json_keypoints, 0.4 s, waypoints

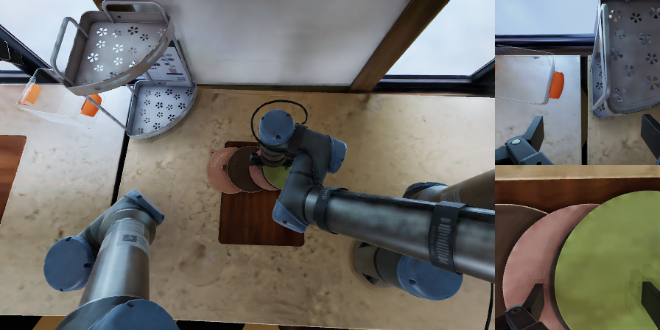R 294 -78 21, 0 -8 -100, -3 -100 8, 87. L 371 468 429, 46 1 -89, 1 -100 -1, 88. Camera 79 0 758, 29 1 -96, 2 -100 -1
{"right": {"points": [294.3, -68.4, 140.8, 295.7, -24.2, 17.0, 293.0, -131.3, 25.4]}, "left": {"points": [315.1, 467.0, 535.7, 371.2, 414.6, 428.9, 370.0, 522.2, 429.7]}}

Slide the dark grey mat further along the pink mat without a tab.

{"right": {"points": [299.4, -54.9, 141.7, 300.8, -13.2, 17.0, 298.1, -120.2, 27.6]}}
